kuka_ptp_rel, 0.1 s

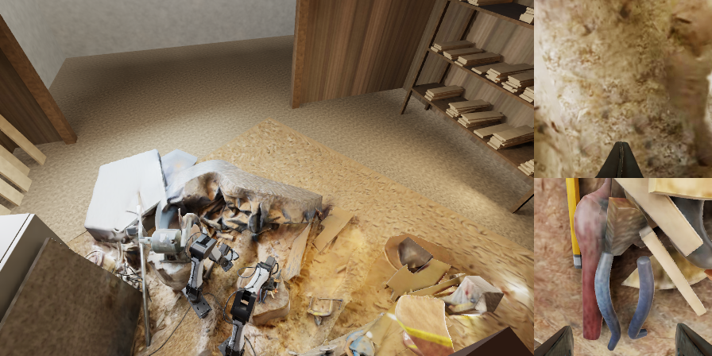R joints 26 114 87 -63 -3 -14, 330 -27 82, -3 4 -100, 63 -77 -5, 58. L joints 23 117 34 11 7 22, 291 292 -84, 34 0 -94, -2 -100 0, 0. Camera -72 -522 1662, 45 53 -72, 76 -65 0

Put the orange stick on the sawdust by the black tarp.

R: PTP_REL {A1 0.07, A2 0.62, A3 -0.94, A4 1.44, A5 0.00, A6 0.07}
R: GRIP(58.6)
